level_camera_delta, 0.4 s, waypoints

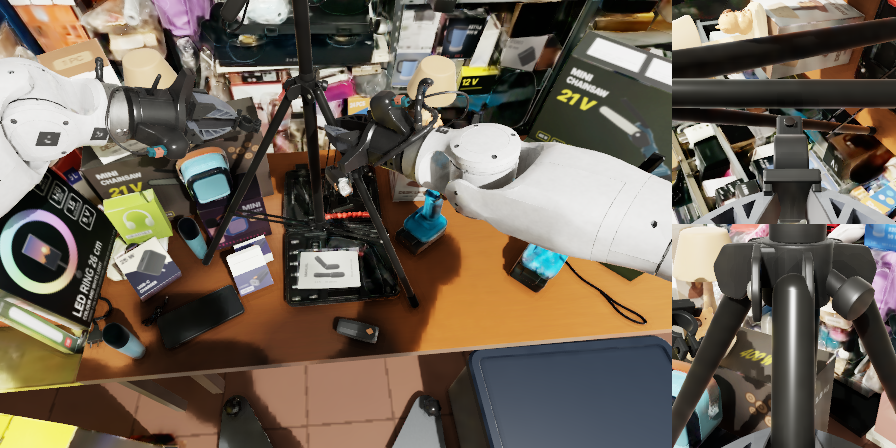R -2 425 475, -73 26 63, 65 0 76, 15. L -171 417 492, 70 50 52, -48 86 -17, 20. Camera 790, 0 82 57, 100 0 0

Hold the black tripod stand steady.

R500500500500500500485 L514507498499500500480
